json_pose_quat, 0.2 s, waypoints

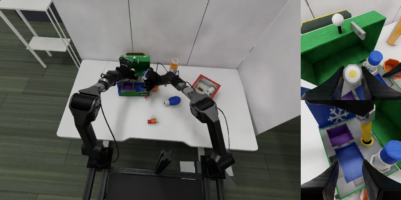R 447 112 98, 21 73 -65, 95 -31 -5, 40. L 492 188 156, 72 -35 -61, -43 -90 1, 27. Camera -136 40 961, 48 2 -88, 8 -100 2
{"right": {"position": [0.447, 0.112, 0.098], "rotation": [0.263, -0.741, -0.525, -0.325], "gripper": 0.040}, "left": {"position": [0.492, 0.188, 0.156], "rotation": [0.102, 0.874, -0.197, 0.432], "gripper": 0.027}}

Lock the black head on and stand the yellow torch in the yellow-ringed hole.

{"right": {"position": [0.447, 0.111, 0.098]}, "left": {"position": [0.493, 0.184, 0.148], "rotation": [0.105, 0.879, -0.200, 0.419], "gripper": 0.000}}
